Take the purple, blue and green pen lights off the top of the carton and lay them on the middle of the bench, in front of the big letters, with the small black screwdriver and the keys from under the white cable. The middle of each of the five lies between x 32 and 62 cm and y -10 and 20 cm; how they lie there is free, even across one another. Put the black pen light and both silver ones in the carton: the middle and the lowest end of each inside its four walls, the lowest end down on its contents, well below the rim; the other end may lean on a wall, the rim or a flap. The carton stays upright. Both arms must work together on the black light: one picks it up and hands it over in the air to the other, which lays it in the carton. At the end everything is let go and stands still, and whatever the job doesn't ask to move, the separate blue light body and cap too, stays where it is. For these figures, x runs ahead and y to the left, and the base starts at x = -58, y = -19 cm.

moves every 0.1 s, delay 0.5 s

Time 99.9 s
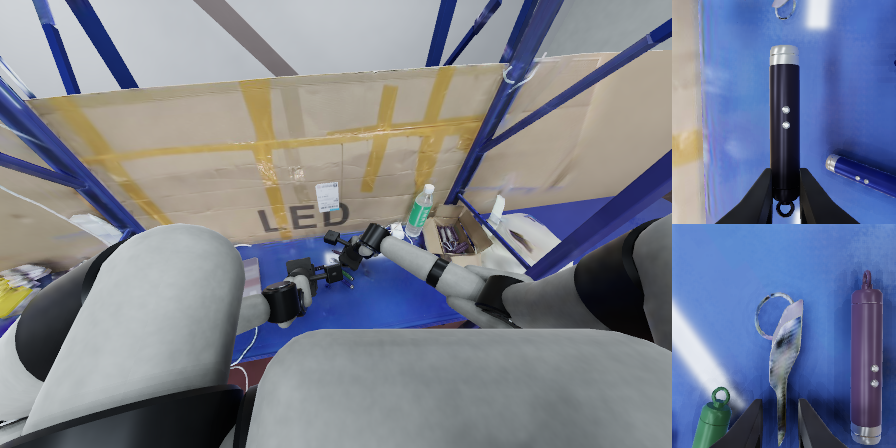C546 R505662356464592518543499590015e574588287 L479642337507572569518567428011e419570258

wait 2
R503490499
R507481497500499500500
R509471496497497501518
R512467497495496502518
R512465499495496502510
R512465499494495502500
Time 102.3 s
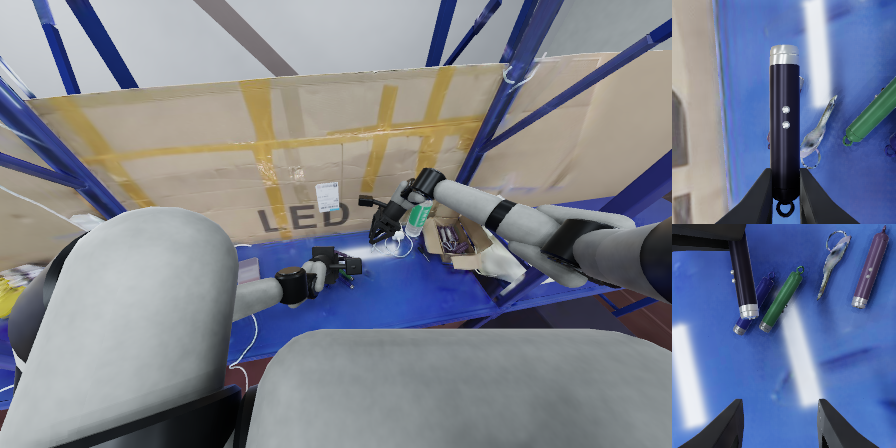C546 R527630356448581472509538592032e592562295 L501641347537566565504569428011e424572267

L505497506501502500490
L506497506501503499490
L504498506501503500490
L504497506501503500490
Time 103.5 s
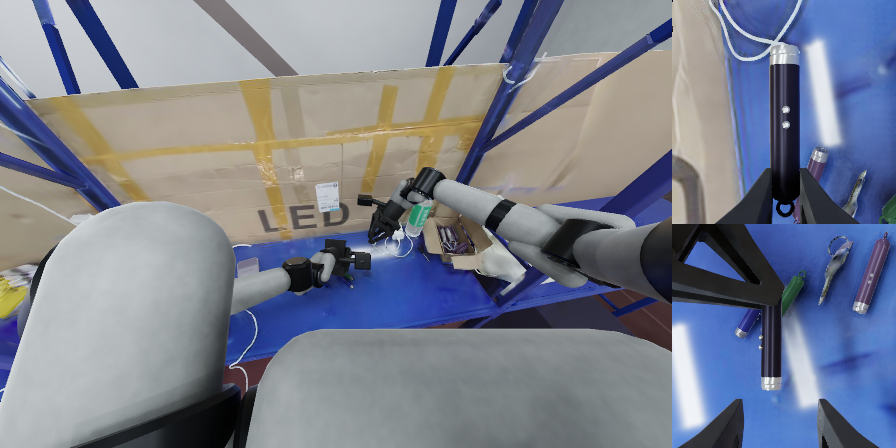C546 R526629356448581472508537593032e592562295 L511641352550563560497571429011e428574271

hold
hold
R498508495
R496516491
R496517489
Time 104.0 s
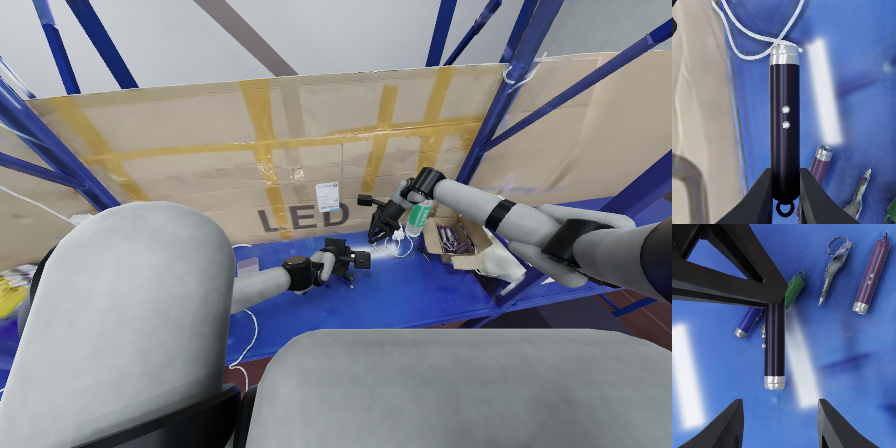C546 R526629356448581472508537593032e592562295 L511640353549563560497571429011e428574271

R495518488
R494514492
R495510495
R495509495
R496509496
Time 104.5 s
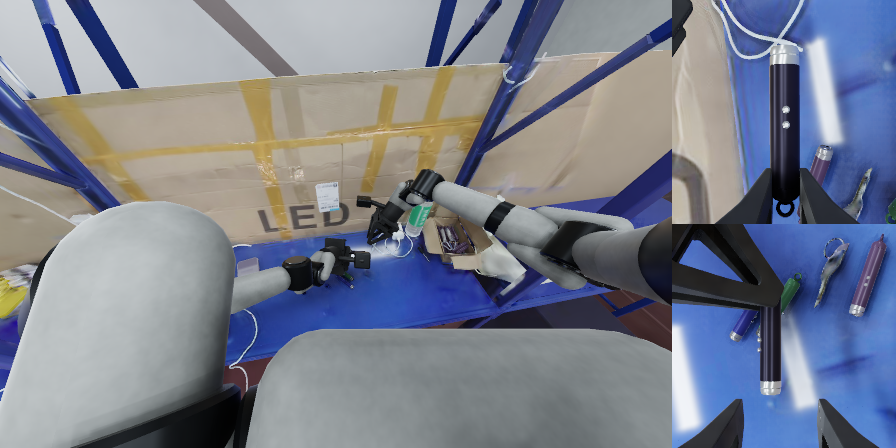C546 R525632356448581473509536593032e591563295 L511640353549563560496571430011e428574271

R496509496
R496510495
R498508496
R498507497
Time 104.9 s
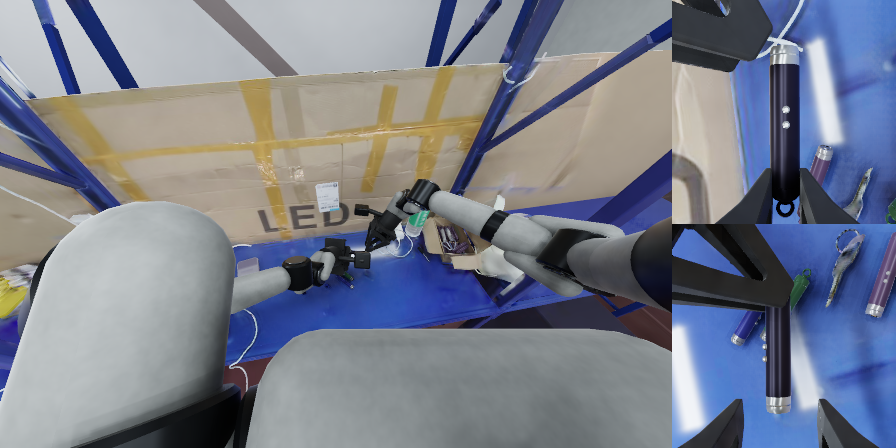C546 R524636353448581473509537593032e591566294 L511640353549563560496571430011e428574271

R498507497
R498506497500499500468
R499504497499499500467
R501503498499500500482
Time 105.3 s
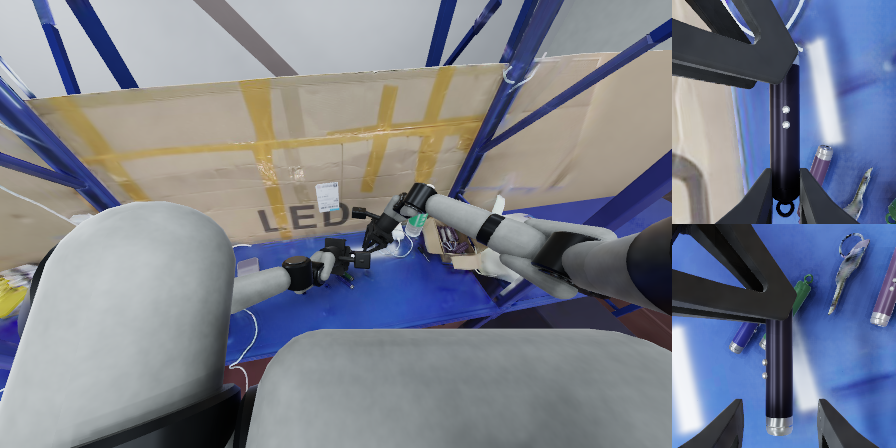C546 R522638352448581473509537593032e590567294 L511640353549563560496571430011e428574271

R501503498500500499489
R501503498500500499489
R501503498499500499489
R501502498
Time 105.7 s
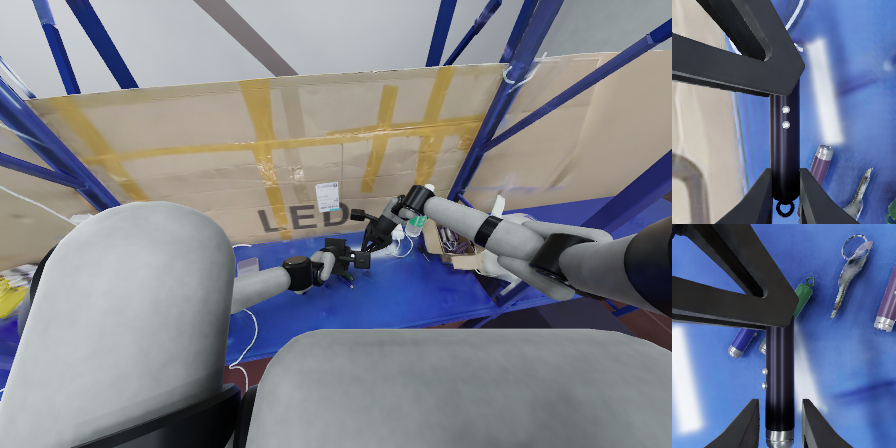C546 R521640352448581473508536593015e589568294 L511640353549563560496571430011e428574271

R501502498
R501502499
R501501499
R501501499
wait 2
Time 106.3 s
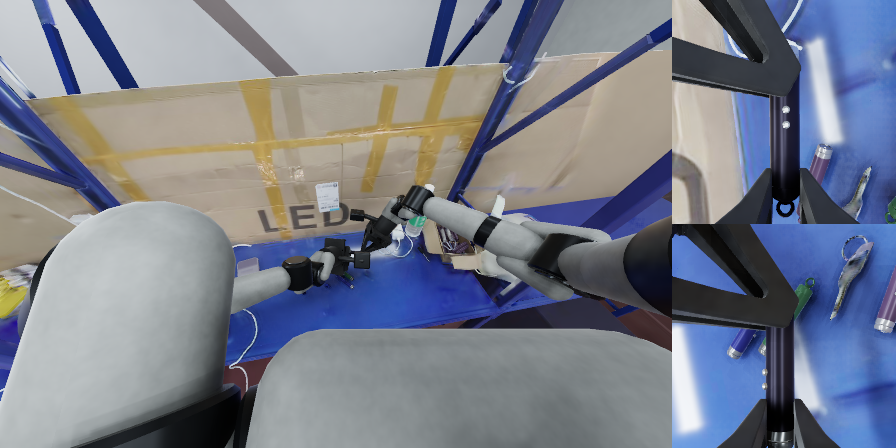C546 R521640352448581473508536593011e589568294 L511641353549563560496571429011e428574271

L501498501
L500498501
L500498501
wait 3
L500498500501500500522
L501498500501500500522
L500498500500500500518
R499495502 L499500500
R499494503
R499495502
R500496502
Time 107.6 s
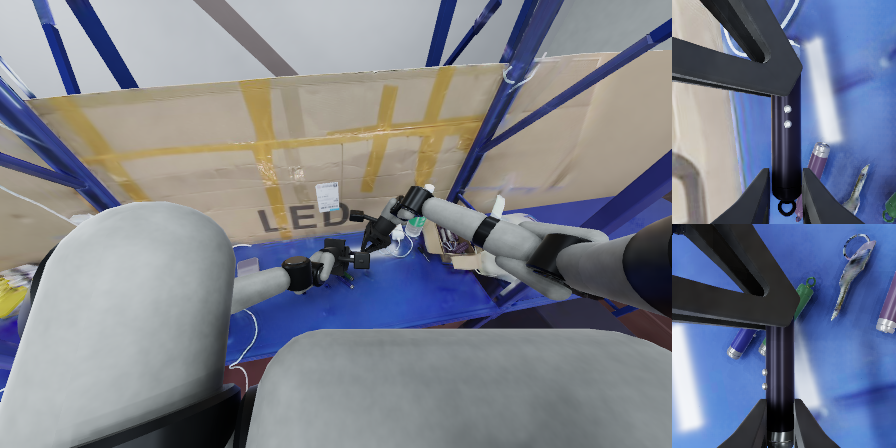C546 R521641351449581472508537593011e589568294 L511641353549563560496571429021e428574271

R500497501 L492493492
R500497501 L485485485
R513497498503505496490 L477484483
R525496495505510491490 L470491483498498501500
R535499494505512488490 L466497485497498501500
R538503492504513488490 L467498488498498500500
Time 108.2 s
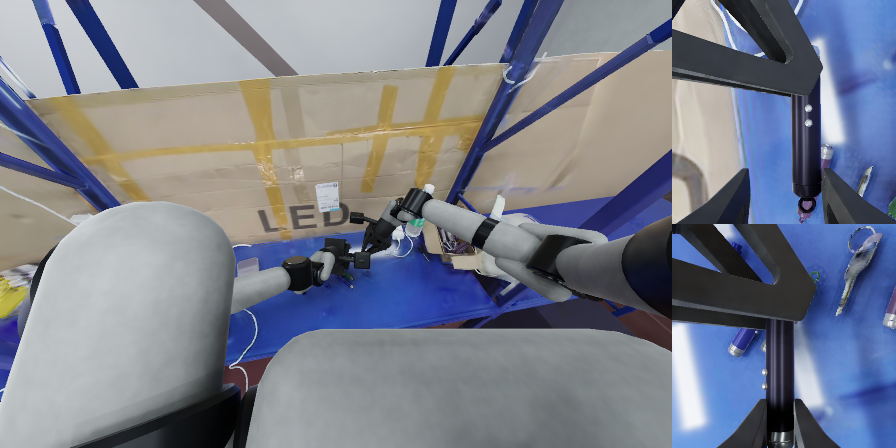C546 R521642351449581472508537592011e589568293 L511640353549563560496571430031e427573270

R537503494505514489490 L466499491498498500500
R536501497506514490490 L465498493498498500500
R536500502506515491490 L466500492497498500500
R535501502506516491490 L465500492497497500500
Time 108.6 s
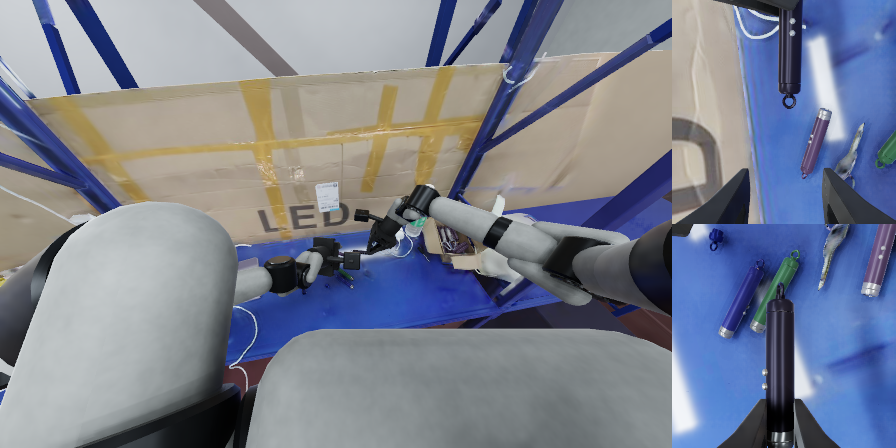C546 R527639351453586481520531593011e594567291 L502634348549563561497571429031e421565266

R534503503506516492490 L466499492498497500500
R532503503506515493490 L465499492498498500500
R533503505506516493490 L465500491497498500500
R532503506506516494490 L463501492497497500500
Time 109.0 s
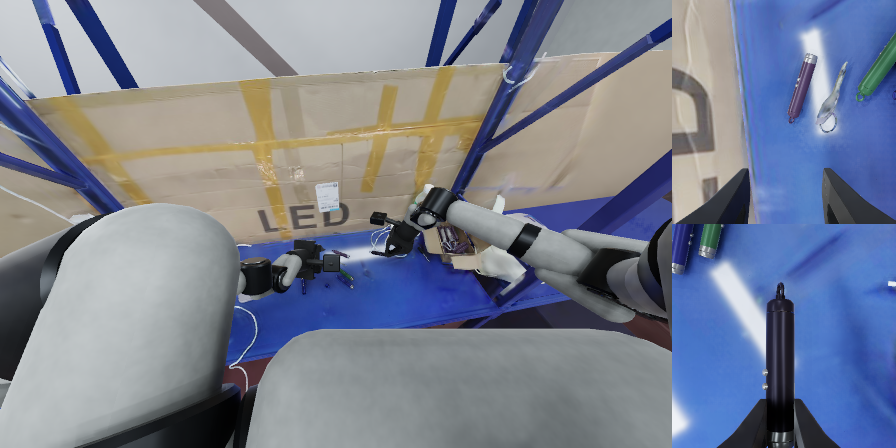C546 R542640350465594497542519589011e602567285 L489633345547564560499569428031e415556262

R530504505506515494490 L463500493498497500500
R529505505506515494490 L464500493498497500500
R528504505506516495490 L464500492497497500500
R528503506506516495490e493517490 L464500492497497500500
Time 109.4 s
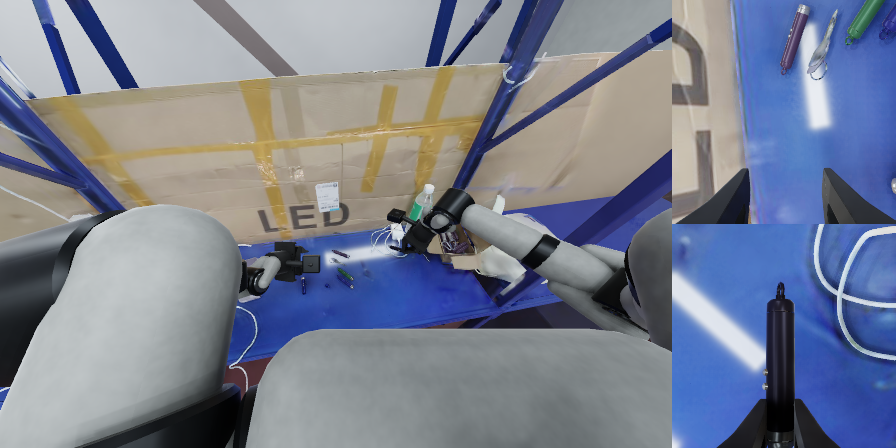C546 R557639354477596514563504577011e605571278 L476632342546565560501567426031e412547259

R528503506507516494490e492516491 L463500493498497500500
R529503507506516494490 L463500493498498500500
R531505508506516495490 L469500493498498500500
R529505509506515495490 L475501493498498501500
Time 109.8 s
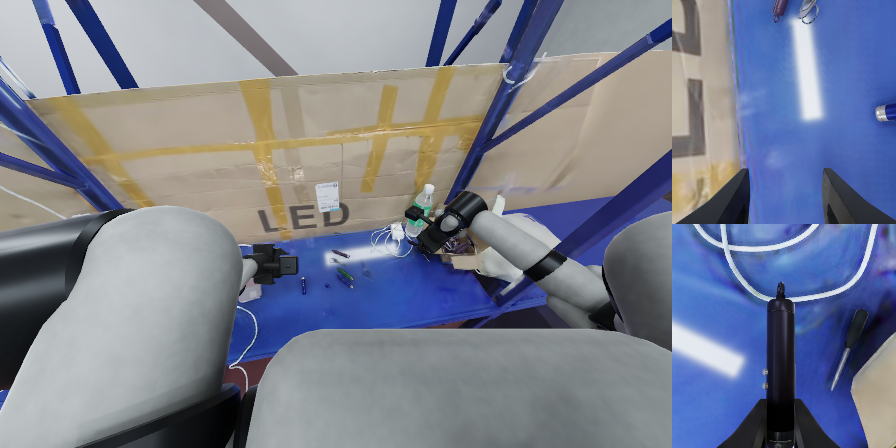C546 R570639357490596526577491563011e605577273 L464632340545567560503566425031e411541257

R529505512507514495490 L487500495
R527506515507514496490 L494501497
R526506519508513497490 L499501498
R524506522508512498490 L499501498
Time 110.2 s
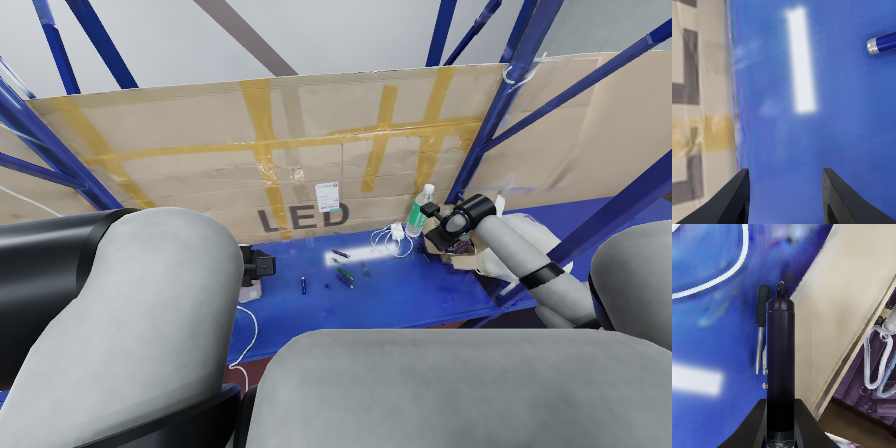C546 R583639361506593537588478541011e602584270 L451631338544568559505564423031e410535255

R523507523508511498490 L499501498
R523506525508510498490 L499501498
R512499518506505499490
R508503515504503499490e486501509
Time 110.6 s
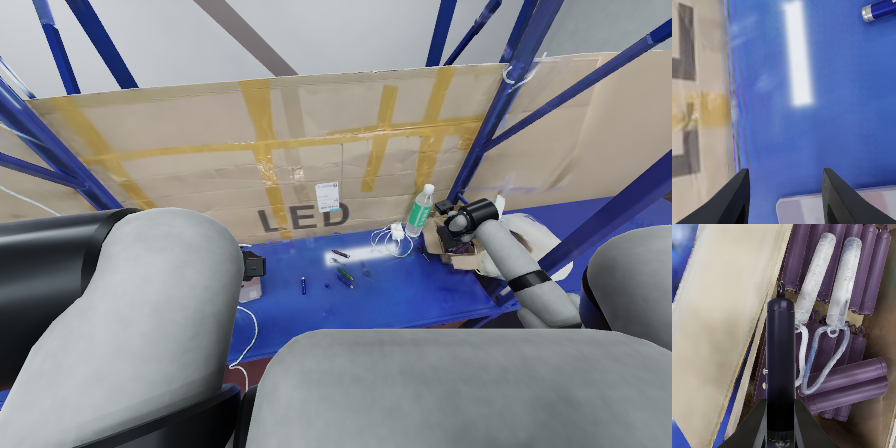C546 R597641367522587543593468517011e595591269 L445631336542569559505563422031e410533254

R508509515504503499490e484501511
R507514514502503501490
R502508509
R502502509
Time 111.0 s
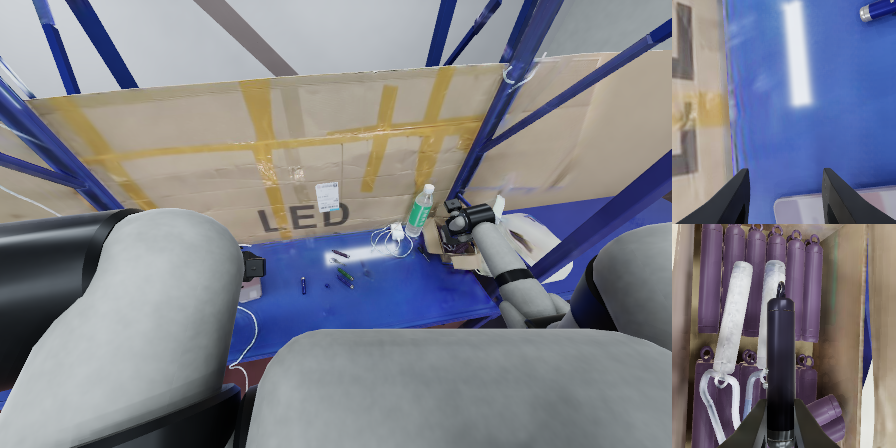C546 R607645374531583547594465500011e589593273 L445632336542569559506562422031e410533254

R502503510
R502506508e491499506
R501506506e491500505
R498504507
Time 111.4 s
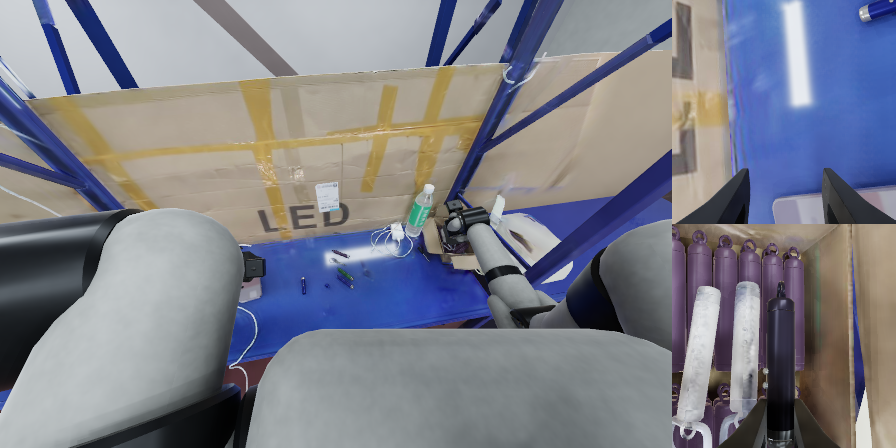C546 R611650377534581547593464495011e585593277 L444632336542569559506562422031e410533254

R497503505
R500502506
R501503507
R500503506
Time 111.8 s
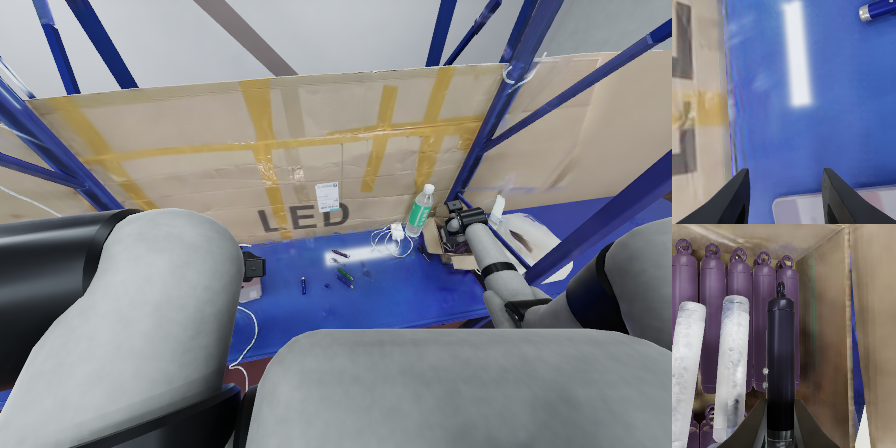C546 R613652380535581548593463495011e583592280 L444632336542569559506562422031e410533254

R499500505501499500514
R499497504502499500508
R499497503501499500506
R498499502
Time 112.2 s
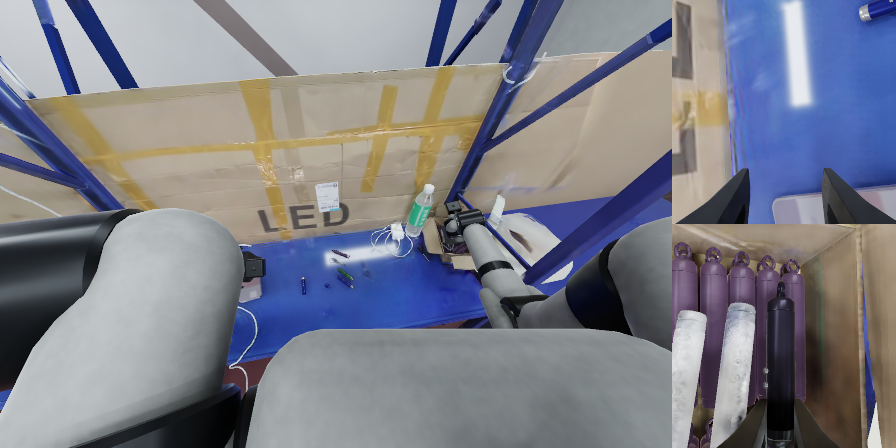C546 R613654381534581548593464495011e582592281 L444632336542569559506562422031e410533254

R498499502
R500498502
hold
hold
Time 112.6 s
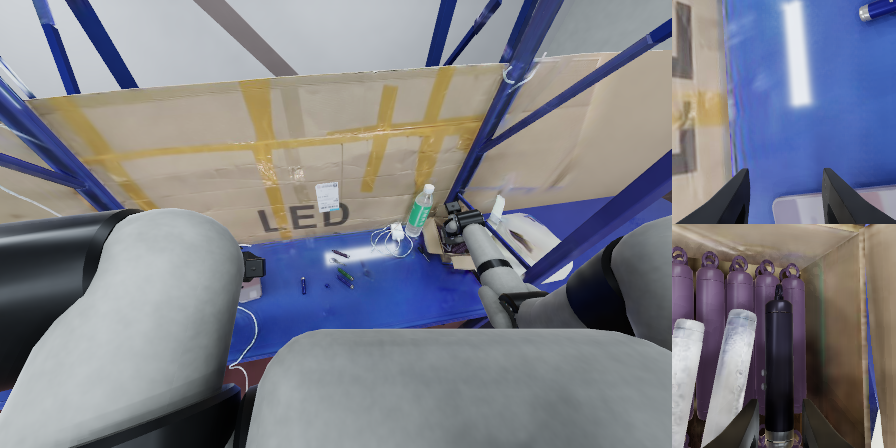C546 R613655382534581548593464495019e581591282 L444632336542569559506562422031e410533254

hold
hold
R496490495
R492481490
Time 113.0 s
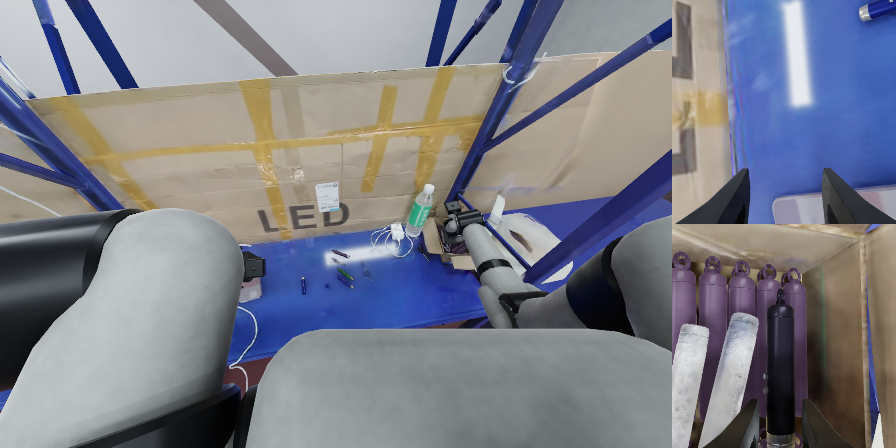C546 R613655382534581549593464495019e582591282 L444632336542569559506562422031e410533254

R486475484
R483479477498499500500
R475487477497496501500
R472491481496495501500
R469495483496494501500
R468495485496494501500
R468499486494495500500
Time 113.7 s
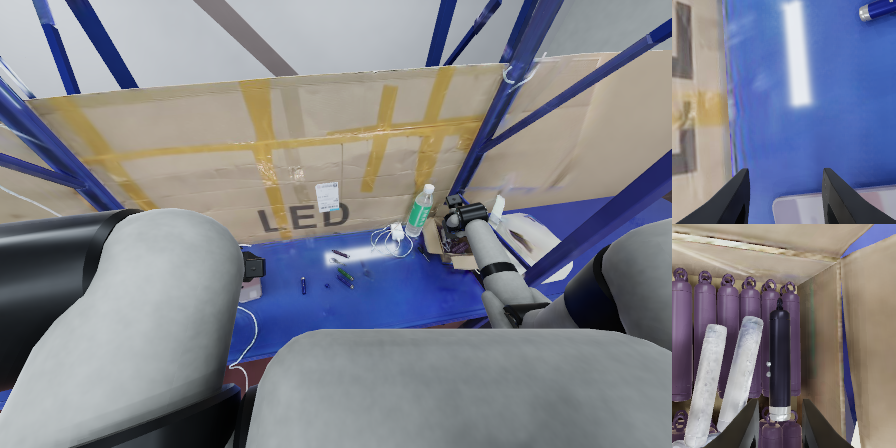C546 R610646381533579551593464495019e583594278 L444632336542569559506562422031e410533254

R468502487493495500500
R467505490492495501500
R469506493492495501500
R480503497494497500500
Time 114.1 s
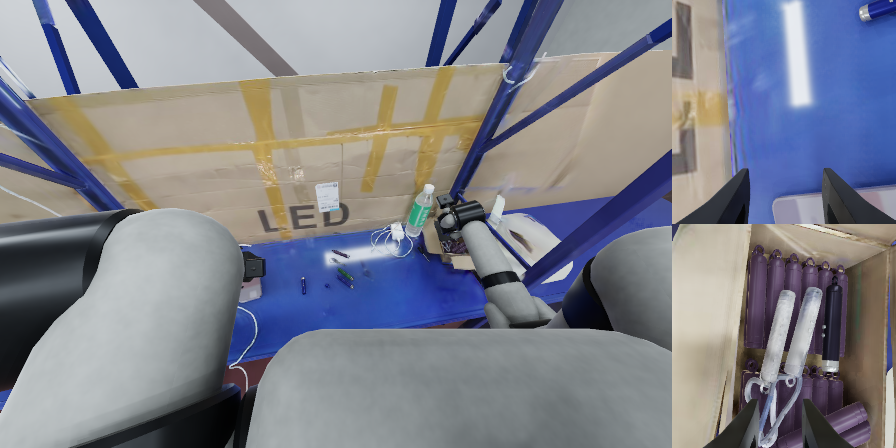C546 R597640374528582550594465504019e584597272 L444632336542569559506562422031e410533254

R486504497495498500500
R486505496495499500500
R484505496495498500500
R486504497495498500500
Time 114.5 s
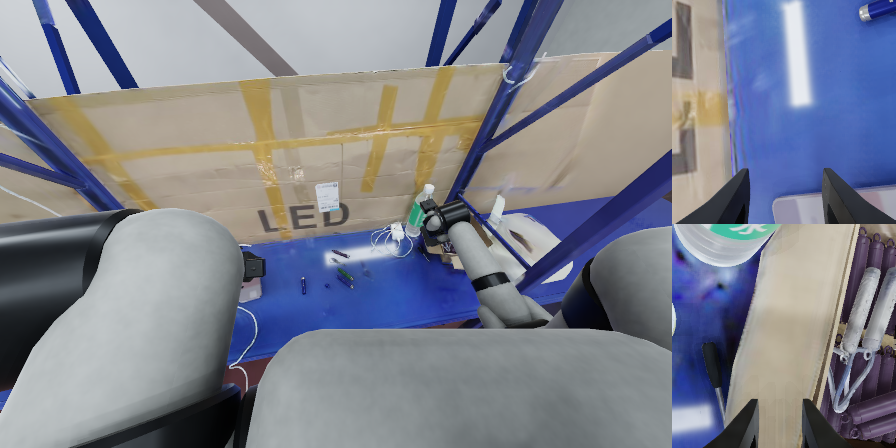C546 R586642369524586545593467513019e583597272 L444632336542569559506562422031e410533254

R492502497496499499500
R495503499
R497506500
R500507500
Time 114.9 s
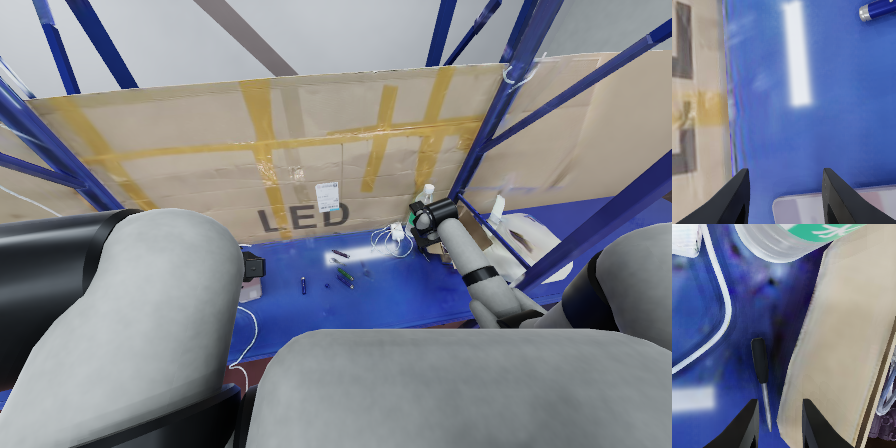C546 R577645369522589539593468520019e580596275 L444632336542569559506562422031e410533254

R500505502
R499505502499499500500
R499502501
R499499501
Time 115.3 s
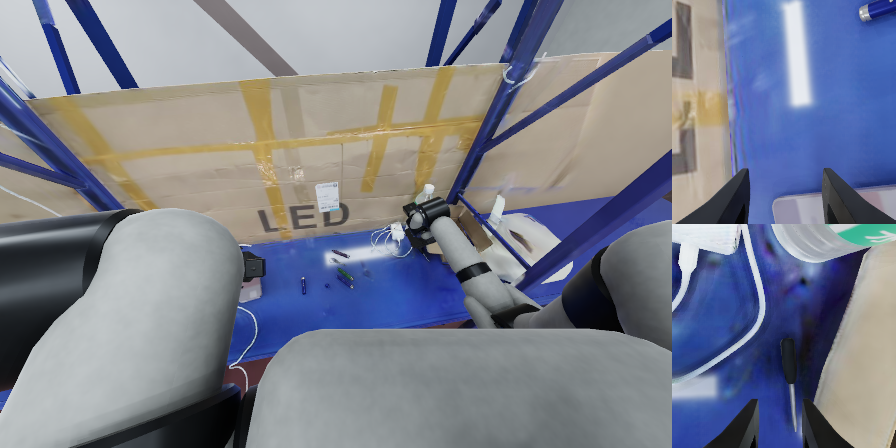C546 R574647368521591535592469523019e579595277 L444632336542569559506562422031e410533254

R498498500
R498499500
hold
hold
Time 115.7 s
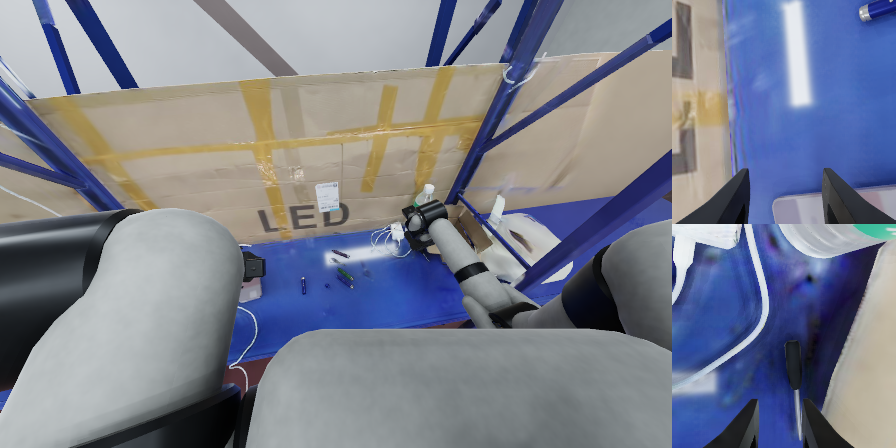C546 R574650369522591534592469524019e578595278 L444632336542569559506562422031e410533254

R505510501504501498500
R511519503507503497500
R512524499504503497500
R510523497501502498500
R506515503
R506512505
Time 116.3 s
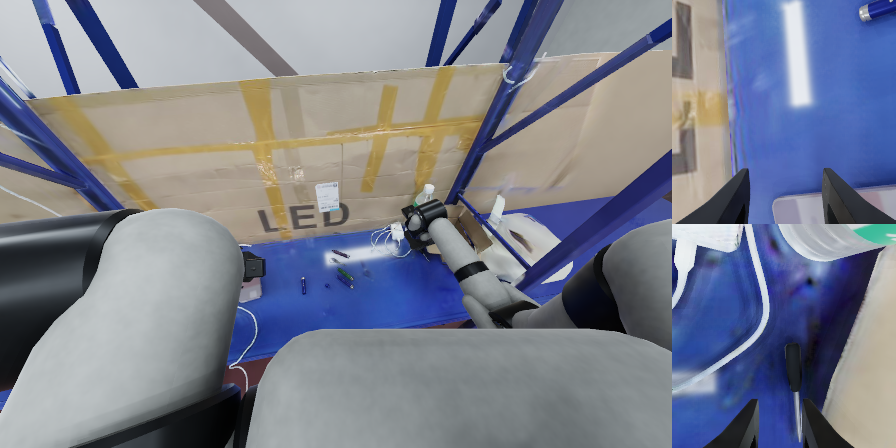C546 R574650370522591536592469524019e578595278 L444632336542569559506562422031e410533254

R505508504
R504502505e492501502
R500500500500500500500
R500500500500500500500
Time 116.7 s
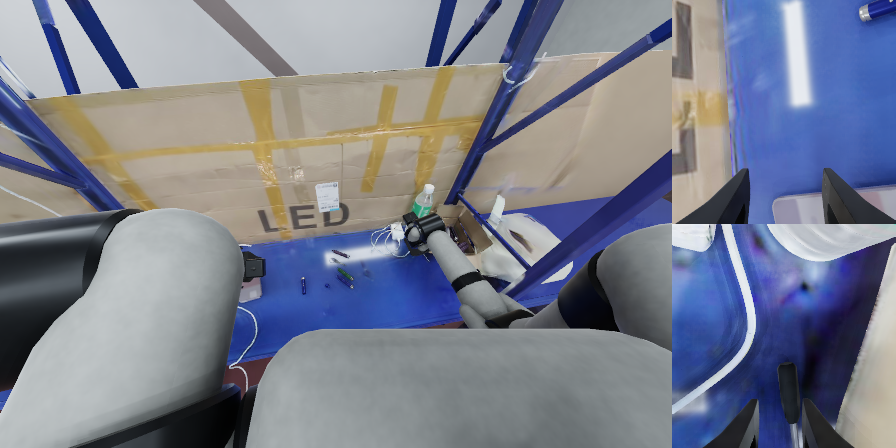C546 R577658371525588541592465520019e576597276 L444632336542569559506562422031e410533254

hold
R502499500
R501500498
R502500498
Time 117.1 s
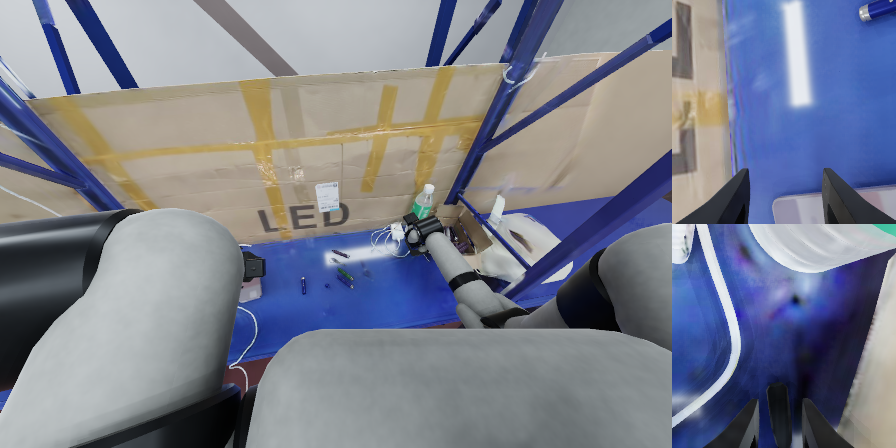C546 R579660373526587542591464519019e575597276 L444632336542569559506562422031e410533254

R501500498501504500500
R501500498503508500500
R499501498505511500500
R497502497506512501500
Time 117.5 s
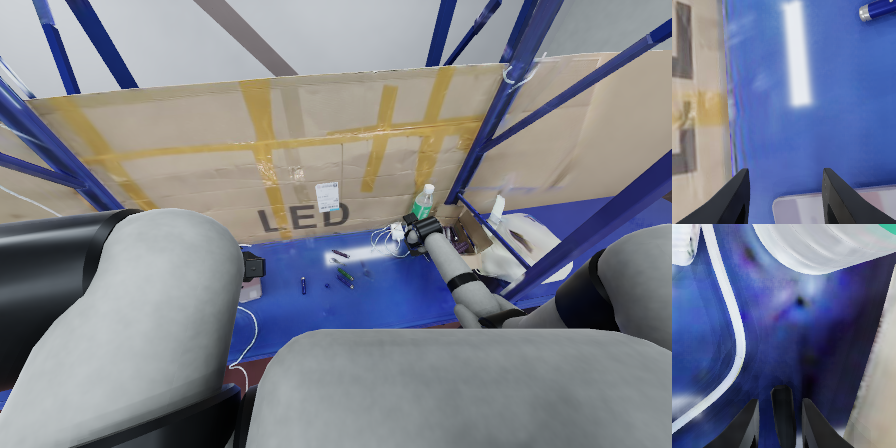C546 R578661373525587542591464519019e574598276 L444632336542569559506562422031e410533254

R497501498505511501500
R497499499505509500500e468506495
R498499500503505500500e476504496
R494502498
R498501499
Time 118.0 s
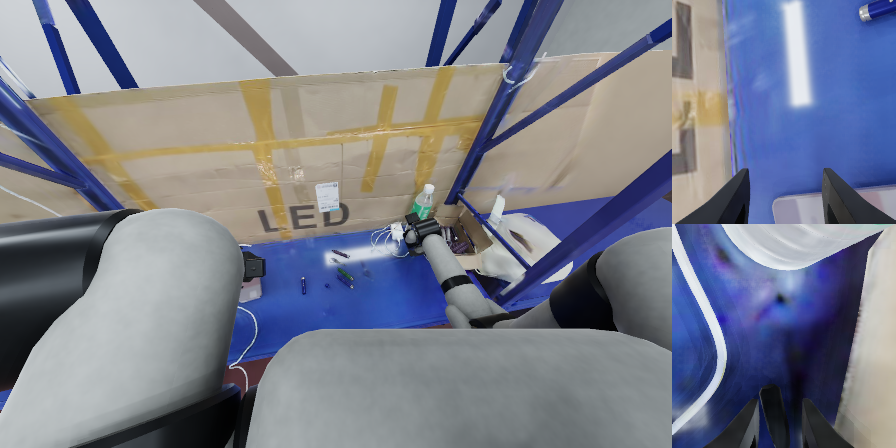C546 R579661372530585543593463507019e569600275 L444632336542569559506562422031e410533254

hold
hold
R498501500
R498502502
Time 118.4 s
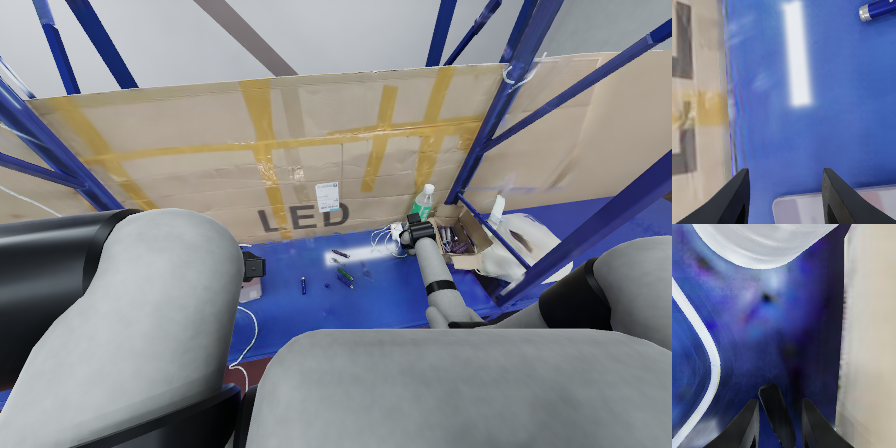C546 R579660372535583544593463496019e560603274 L444632336542569559506562422031e410533254

R498502503
R501502502e490499502
R502503500e489499501
R500500500500500500500
R500500500500500500500
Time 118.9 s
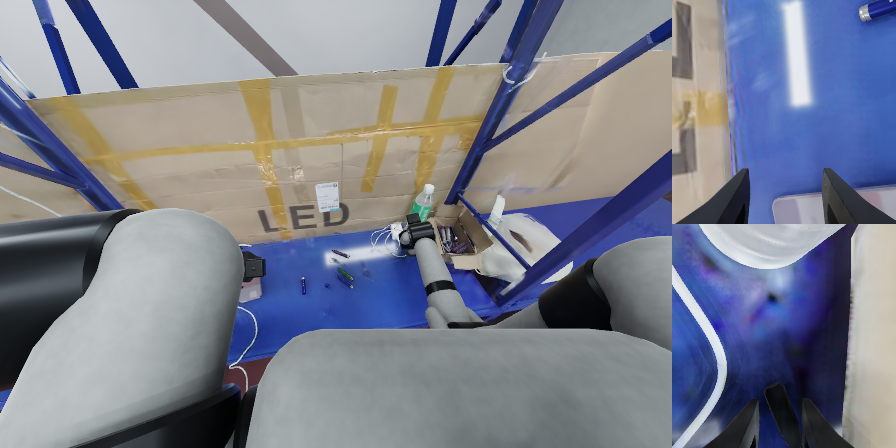C546 R578661372534583544593463496019e559603274 L444632336542569559506562422031e410533254

R501498500
R502498501
hold
R497493498
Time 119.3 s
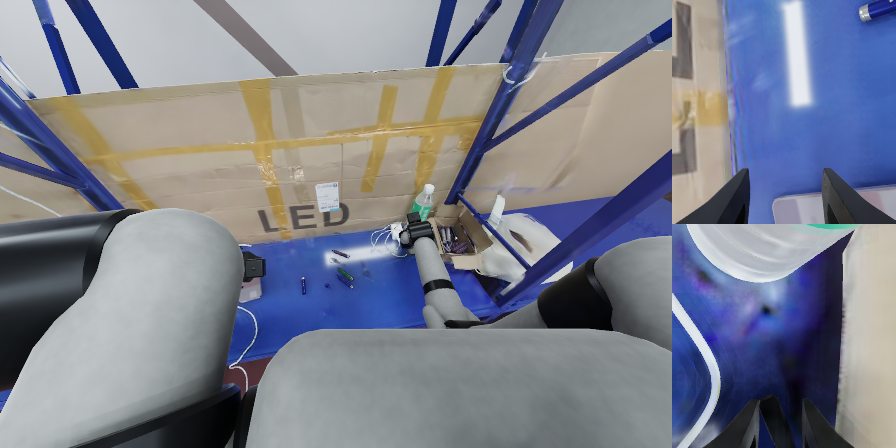C546 R579661373535582545593463495019e558602274 L444632336542569559506562422031e410533254

R494488495
R493485493501502499500
R495488490502504498500
R498493489501505498500e480503491
R497494493501504499500e479501495
